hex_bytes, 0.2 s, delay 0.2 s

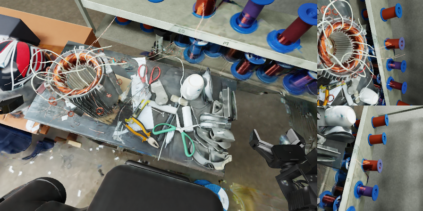R 354 518 109, -2 36 93, 100 0 2, 107. L -378 389 196, 52 60 61, 78 -3 -63, 107. Camera 751, 0 94 33, 100 0 0

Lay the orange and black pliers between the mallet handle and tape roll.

7DD6A28B786E7247DD0E2800800800800800800000
